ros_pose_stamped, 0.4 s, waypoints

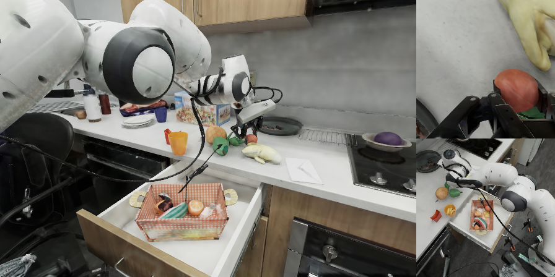R 845 118 239, 33 -5 -94, -86 41 -32, 41. Camera 169 -334 556, 64 67 -36, 72 -69 -1
pose: {position: {x: 0.8449, y: 0.1178, z: 0.2393}, orientation: {x: -0.532, y: 0.830, z: -0.111, w: 0.125}}
gripper: {position: 0.0415}

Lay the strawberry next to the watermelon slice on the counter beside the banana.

pose: {position: {x: 0.8498, y: 0.1178, z: 0.2351}, orientation: {x: -0.542, y: 0.823, z: -0.110, w: 0.130}}
gripper: {position: 0.0006}
